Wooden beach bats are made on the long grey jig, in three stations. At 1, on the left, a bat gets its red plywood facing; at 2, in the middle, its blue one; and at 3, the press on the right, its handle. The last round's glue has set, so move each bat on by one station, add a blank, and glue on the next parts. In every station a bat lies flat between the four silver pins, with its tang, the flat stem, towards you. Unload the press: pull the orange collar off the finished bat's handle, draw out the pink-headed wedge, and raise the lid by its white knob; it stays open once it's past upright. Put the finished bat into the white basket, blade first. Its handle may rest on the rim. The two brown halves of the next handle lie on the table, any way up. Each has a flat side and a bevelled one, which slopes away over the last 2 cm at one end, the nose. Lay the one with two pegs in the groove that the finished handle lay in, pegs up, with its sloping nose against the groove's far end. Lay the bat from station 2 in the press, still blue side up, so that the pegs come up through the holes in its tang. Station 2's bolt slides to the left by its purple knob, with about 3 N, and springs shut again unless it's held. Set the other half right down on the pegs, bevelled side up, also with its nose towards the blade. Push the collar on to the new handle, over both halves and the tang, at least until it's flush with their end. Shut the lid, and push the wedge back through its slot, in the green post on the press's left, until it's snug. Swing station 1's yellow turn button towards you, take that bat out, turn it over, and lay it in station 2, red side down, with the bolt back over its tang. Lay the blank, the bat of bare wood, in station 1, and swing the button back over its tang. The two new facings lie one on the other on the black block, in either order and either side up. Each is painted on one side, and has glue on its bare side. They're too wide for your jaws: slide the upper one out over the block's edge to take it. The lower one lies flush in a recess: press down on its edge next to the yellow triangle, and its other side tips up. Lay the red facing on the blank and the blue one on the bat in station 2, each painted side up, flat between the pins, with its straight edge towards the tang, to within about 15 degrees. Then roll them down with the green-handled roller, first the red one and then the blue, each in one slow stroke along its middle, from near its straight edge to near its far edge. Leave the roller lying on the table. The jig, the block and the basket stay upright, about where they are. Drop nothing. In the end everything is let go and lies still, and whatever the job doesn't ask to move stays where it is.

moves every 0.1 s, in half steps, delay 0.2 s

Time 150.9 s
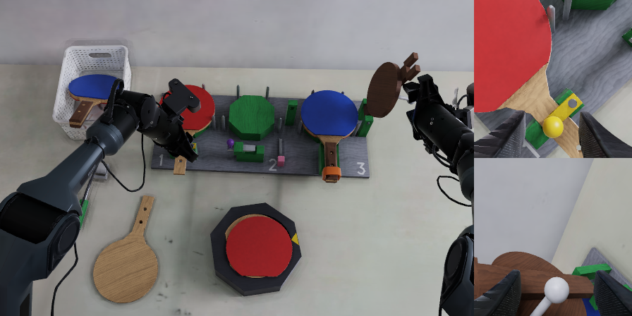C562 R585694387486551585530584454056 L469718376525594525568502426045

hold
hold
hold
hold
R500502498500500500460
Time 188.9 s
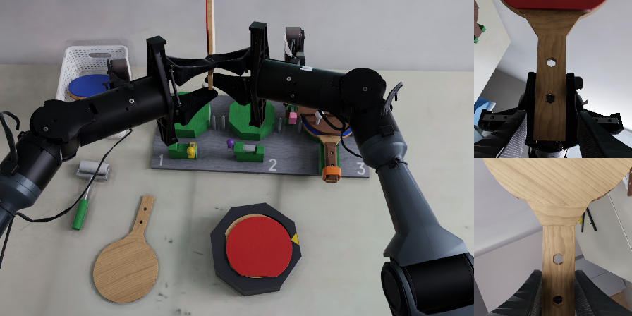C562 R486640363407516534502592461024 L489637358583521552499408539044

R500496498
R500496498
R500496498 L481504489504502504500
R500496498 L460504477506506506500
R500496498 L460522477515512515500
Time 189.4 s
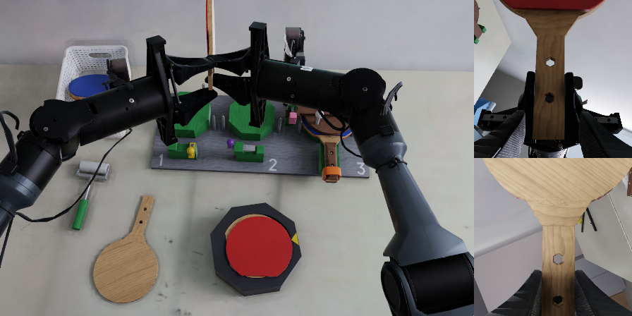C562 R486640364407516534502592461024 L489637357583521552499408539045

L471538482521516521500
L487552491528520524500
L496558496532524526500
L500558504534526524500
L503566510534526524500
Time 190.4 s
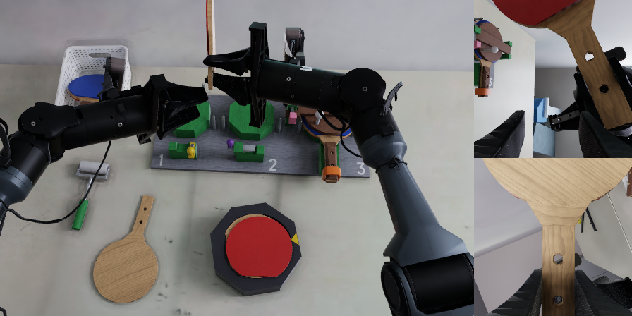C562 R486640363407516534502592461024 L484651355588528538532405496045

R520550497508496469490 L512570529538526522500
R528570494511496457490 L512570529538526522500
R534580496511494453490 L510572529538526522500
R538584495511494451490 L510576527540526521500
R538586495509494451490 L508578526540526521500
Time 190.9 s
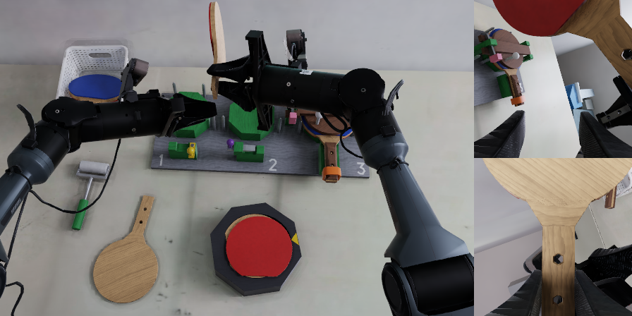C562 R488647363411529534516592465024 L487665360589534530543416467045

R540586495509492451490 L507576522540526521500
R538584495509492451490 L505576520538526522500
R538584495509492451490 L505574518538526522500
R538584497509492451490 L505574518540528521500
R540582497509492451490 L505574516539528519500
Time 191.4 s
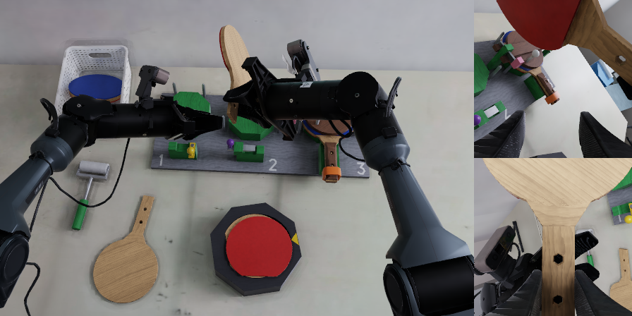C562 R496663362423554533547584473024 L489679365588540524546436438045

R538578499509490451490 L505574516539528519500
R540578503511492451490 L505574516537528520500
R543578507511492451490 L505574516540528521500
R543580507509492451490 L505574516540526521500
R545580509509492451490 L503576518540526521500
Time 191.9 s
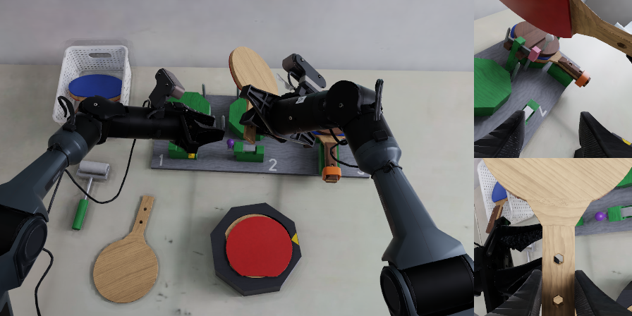C562 R504677361442575532573565481024 L489692368586547519539462416045

R545584509507492449490 L505578522537526520500
R545588511507492449490 L507580520537526520500
R533566508504494466490 L507560512525518514500
R529560508502496470490 L513550509519512511500
R525554508502496472490 L517544509513510509500
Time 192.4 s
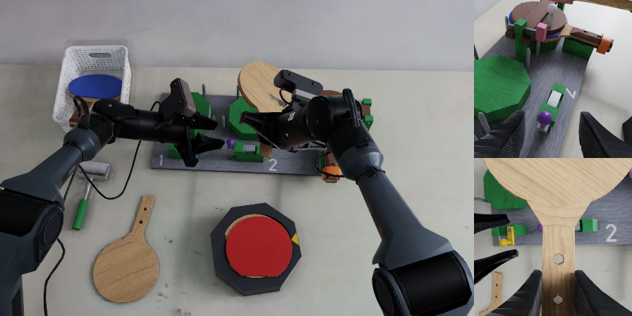C562 R512690361466588534591539491024 L489706372583553517526490404045

R527554510504496472490 L519542509511508509500
R521546509503498478490 L514536505507506508500
R516542507501498482490 L514532503502504506500
R515538507501500484490 L516528503
R515536507501500484490 L518526503
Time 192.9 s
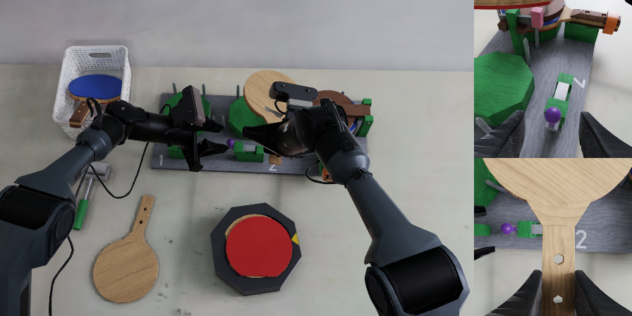C562 R516698362479591535597524496024 L492712374581556516520500402045

R514536505501500484490 L518524503
R512534505501498486490 L516524501
R512534505501498486490 L516524501
R512534505501498486490 L516524501498500502500
R508528505501500490490 L512520501
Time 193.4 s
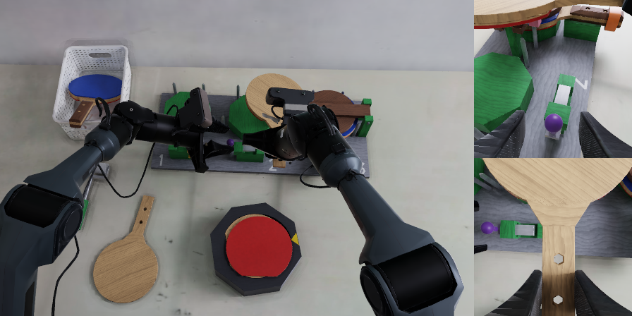C562 R518702362487592536599514499024 L495714374581557515518501402045

R506524504 L508516499
R504518504 L504514500
R504516504 L502514500
R504516504 L502514500
R504516504 L502514500
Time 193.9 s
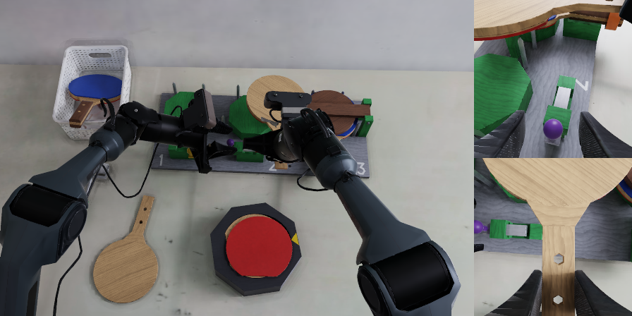C562 R519703362490593537599510500024 L496715374581557515517502401045

R502514502 L502512500
R502510500 L502506500
R500504500
hold
hold
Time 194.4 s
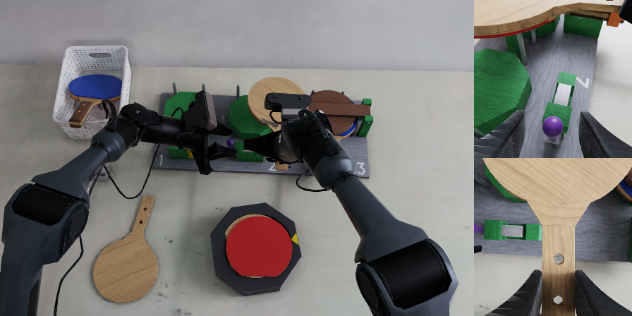C562 R519705363492593536600509499024 L496717374580558515518501402045

hold
L500500500500500500464
L500500500500500500464
L500500500500500500477
L500500500500500500494
L500500500500500500494
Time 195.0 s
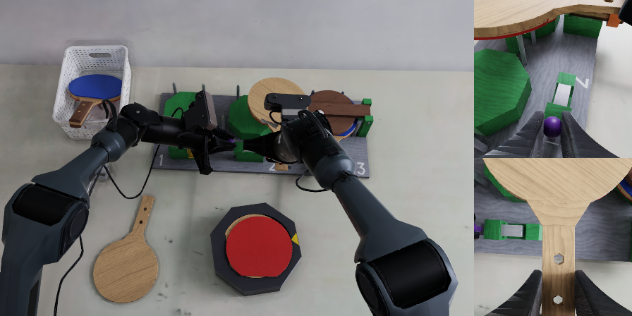C562 R519706362492593536600509499024 L496717374580558515518501402016

L500500500500500500494
R473500510506502498490 L486500501500500502504
R445502520512504495490 L474500502
R443500522512504497490 L472500500
R449510519510504497490 L468500498498502502500
R459518519508504497490 L460502499
R467524518506504498490 L458502499496502504500
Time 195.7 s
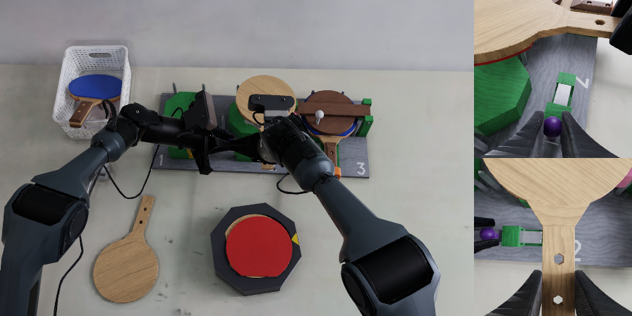C562 R512707364494591540600507499024 L496717374580558515518501402016

R475518514 L462502499
R483516509 L468502498
R489514509504502498490 L474500498
R493514509 L476500498
R494514506 L476500498
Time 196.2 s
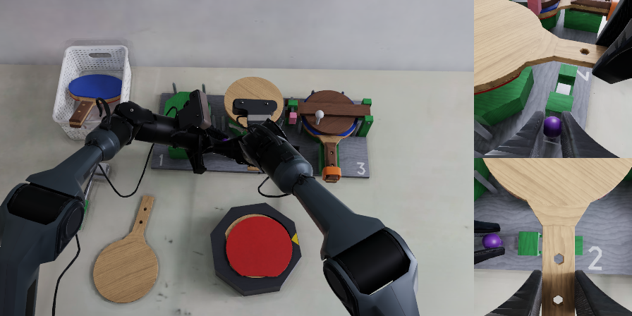C562 R506712366497591542600505497024 L493717375580558514517500401016

R494512506 L476500498
R494512504500502498490 L482500497
R494514504 L488500497
R496508504 L496500496
hold
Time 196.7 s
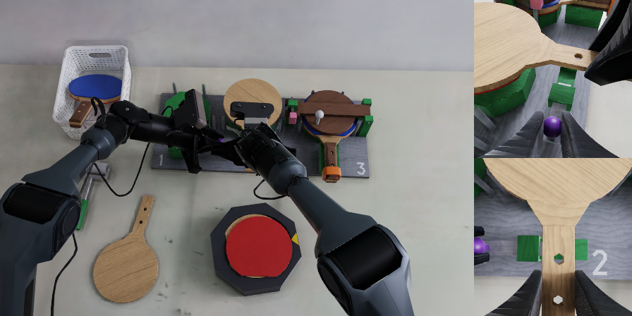C562 R505716367498590543600504496024 L491717375579559514517500401016

R500496502
R502494502
R502494502
R502496500
hold
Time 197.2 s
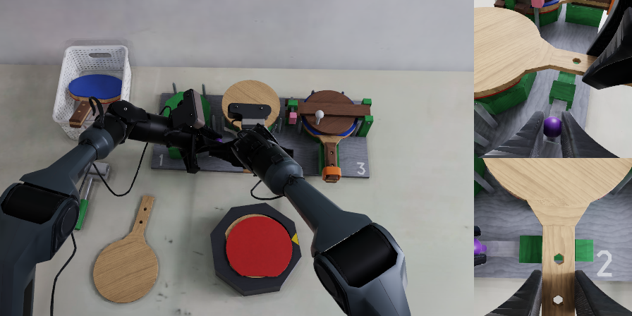C562 R504717367499590543600503496024 L490717375579559514517500402016

hold
hold
hold
hold
hold
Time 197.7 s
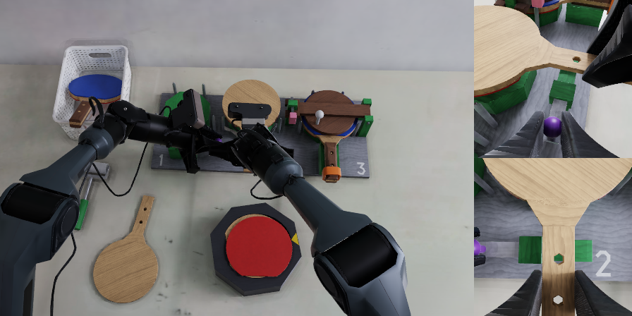C562 R504717367499590543600503496024 L490717375579559514517500402016

R500504500
R500510498500500498490
R500516498
R500524498498500496490
R500524498
R498526498
R498524498496500498490
R498522500
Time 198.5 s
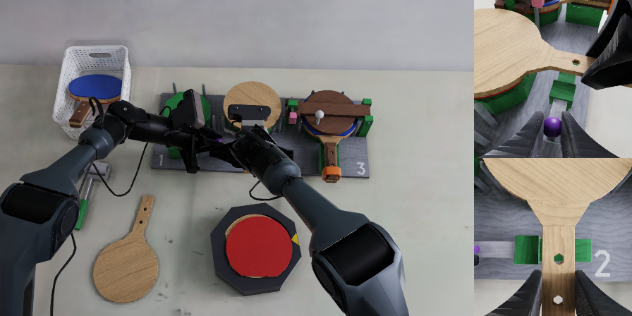C562 R505719367501591542600501495024 L490717375579559514517500402016

R498522500
R498522500496500500490
R498518500
R498514500
R496508500
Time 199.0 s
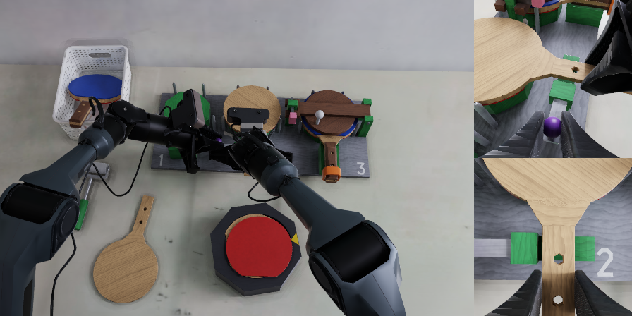C562 R505722367502591541600500495024 L490717375579559514517500402016

R496508500
R496506498
R496506498
R496506498
R498504498
R498504498
hold
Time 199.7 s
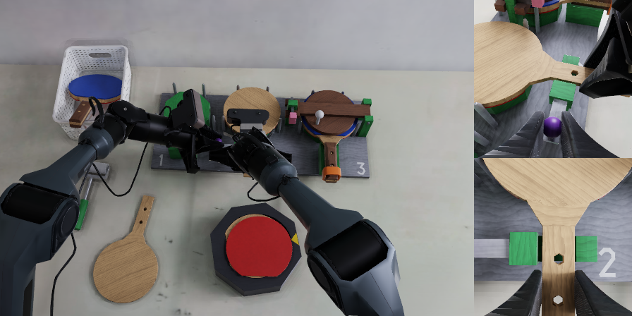C562 R505723367502592540600500495024 L490717375579559514517500402016

hold
R498502500500498500522
R500502500500498498522
R500502500500498498519
hold
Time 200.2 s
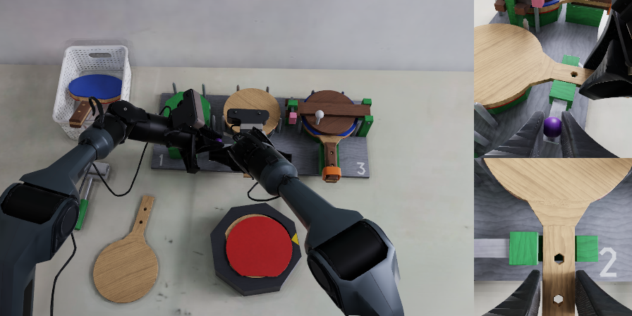C562 R504723367501592540600501495034 L490717375579559514517500402016

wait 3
R509478487
R517454477
R540442471
R562438470498502498500
R555458476
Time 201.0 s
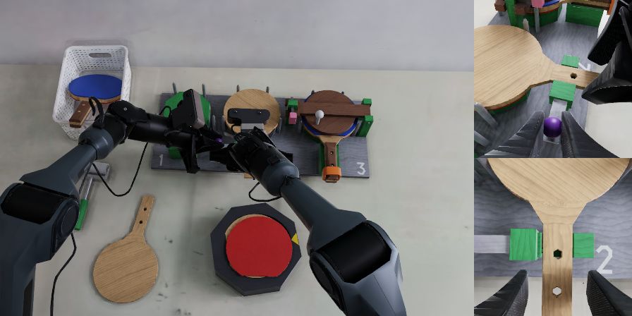C562 R505721366501592540600500496045 L490717375579559514517500402016

R569470481 L510502499
R575476481 L520502499
R579478481 L524502500
R557480486 L522502501
R545482489 L522502501
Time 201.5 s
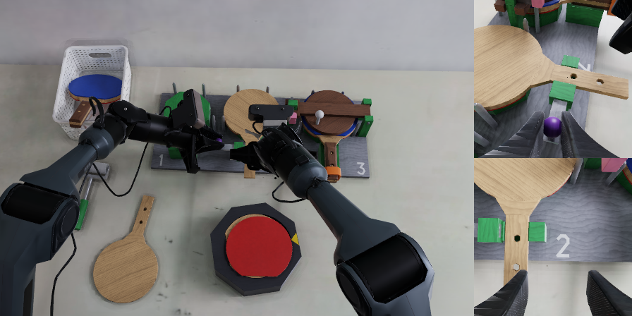C562 R517712362502592539600499496045 L490717375579559514518500402016

R539484489 L522502501
R539484489 L522500501
R535486490 L520502501
R530488492 L518502501
R524490492 L516502501
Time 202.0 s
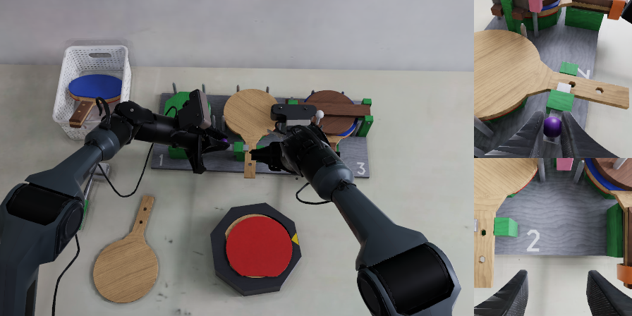C562 R525709360502592539600499496045 L493717375579560514518500402016

R522490493 L516502501
R522490493 L516500501
R522490493 L516502501
R520492495 L516502501
R514492495 L514502501
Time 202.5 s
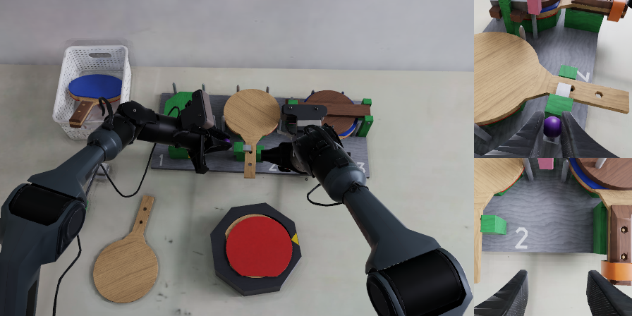C562 R530708359502592539600499496045 L494717374579560514518500402016

R508494495 L514500501
R506496496 L512502501
R504496496 L512502501
R504496496 L508502501
R504496498 L504500502
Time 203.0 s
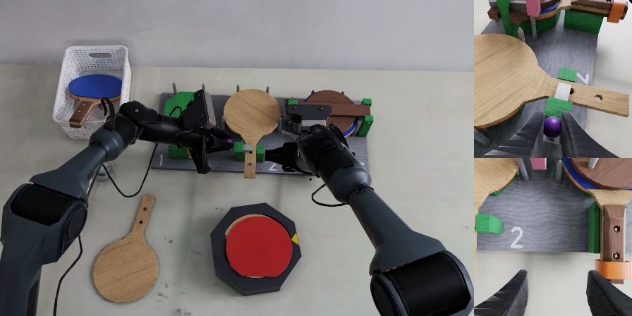C562 R532707359502592539600499496045 L495717374579560514518500402016

R504496500 L502502502
hold
hold
hold
hold
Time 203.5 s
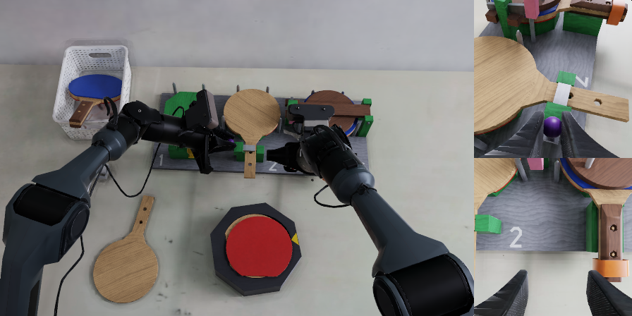C562 R532707359502592539600500495045 L496717374579559514518500402016

L498500502502500500535
L498500502502500500535
L498500506502500500524
L497500510504496502505
L497500510
L497498510
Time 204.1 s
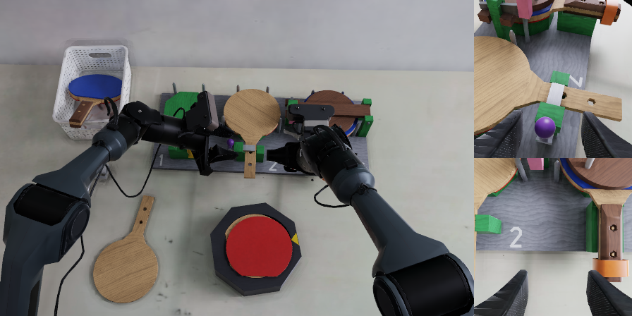C562 R532707359502592539600500495045 L497717373580559511516498401049

L497498510
L476480498500494502500
L455464487496492504500
L452462471491484509500
L455464463485476515500
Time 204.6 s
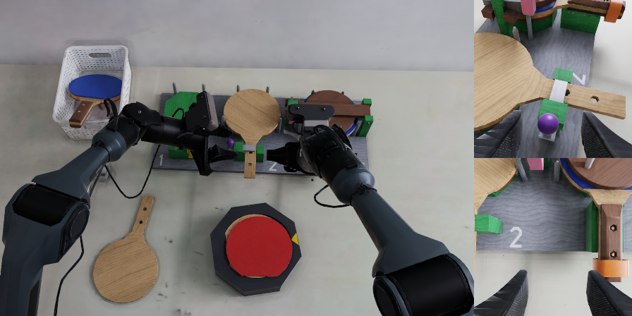C562 R532707359502592539600500495045 L495717373579560513517499402049

L461480454481466519500
L462490448477460522500
L460500447479458521500
L458504447479456521500
L451510451481454521500
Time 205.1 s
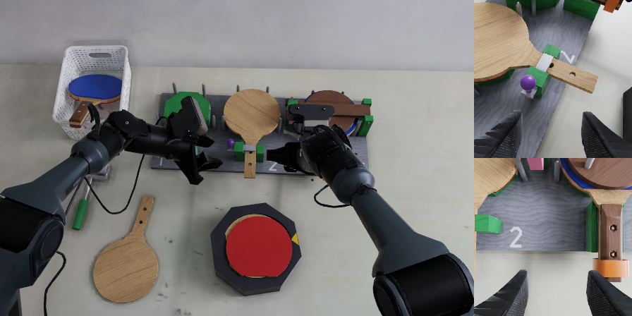C562 R532707359502592539600500495045 L487712364568571519535491407049

L445514456483454519500
L439520458483454519500
L435522460485452519500
L429526461487452517500
L427528461487452517500
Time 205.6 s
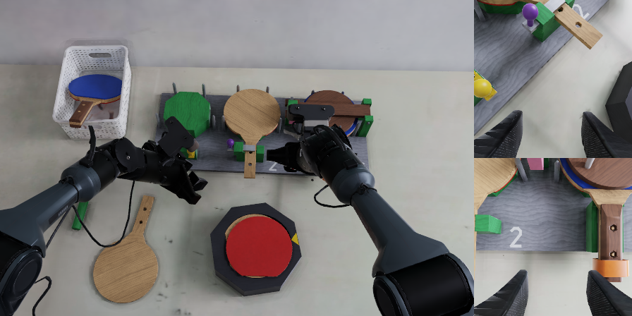C562 R532707359502592539600500495045 L476715353549583526562487423049

L450516475493466511500
L452516475495468510500
L446520470495466510500
L454518473495470508500
L452520471495468508500
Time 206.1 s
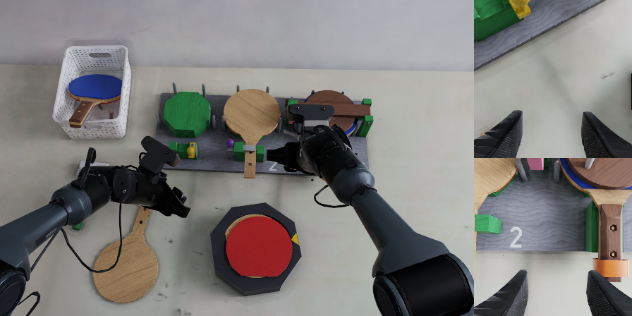C562 R532707359502592539600500495045 L464720345532590529582489444049

L454518471495470508500
L454518471497470508500
L467510482498480504500
L473508486500482504500
L477506487500484502500
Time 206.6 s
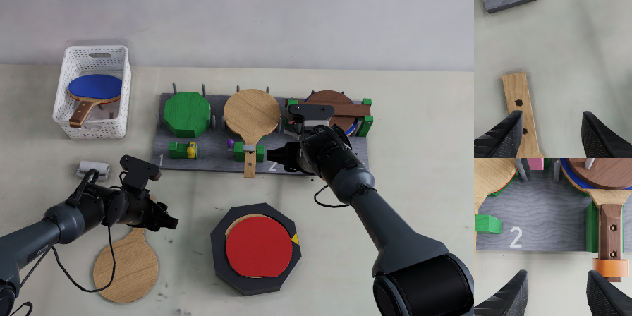C562 R532707359502592539600500495045 L454725338519594529592493462049

L477506487500484502500
L479506487500486502500
L483504491500488502500
L485502493500490502500
L487502493502492502500
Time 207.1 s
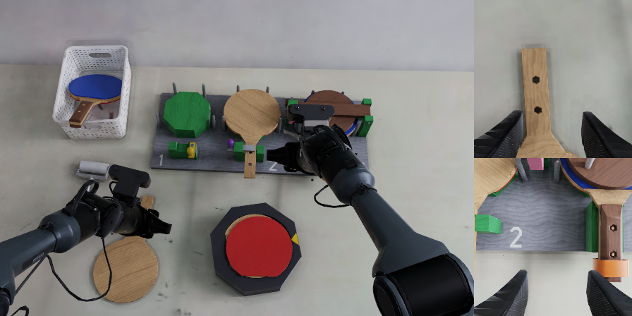C562 R532707359502592539600500495045 L449727335513595529596495472049

L487502491500492502500
L487504491500492502500
L492500497
L496498498
hold
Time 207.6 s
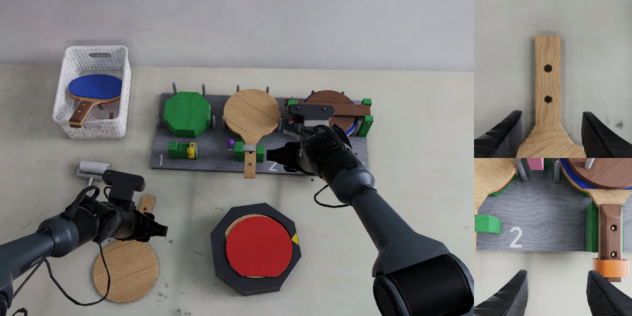C562 R532707359502592539600500495045 L447729333510595529597497477049

hold
L498508502
L498518504502498502500
L500518504
L500522504
L500524504
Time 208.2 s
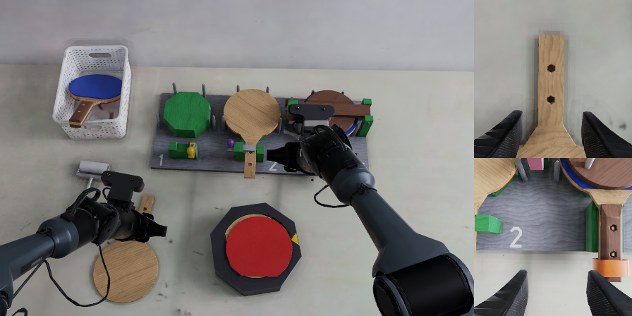C562 R532707359502592539600500495045 L446729333509595530598497478049

L500524504
L500524504
L500524502500500502500
L500524502
L500522500
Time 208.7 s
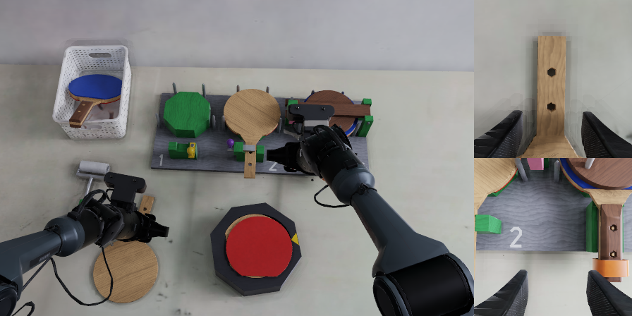C562 R532707359502592539600500495045 L447733334509595530598498478049

L500514500
L500510500
L500508500
L500508498
L500506500
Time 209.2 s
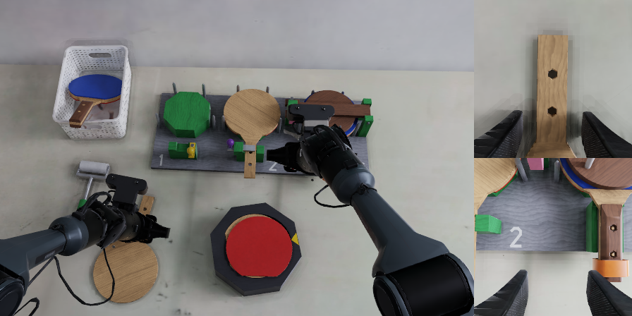C562 R532707359502592539600500495045 L446735334508595531598499478049

L500504500
L498504498
hold
hold
hold
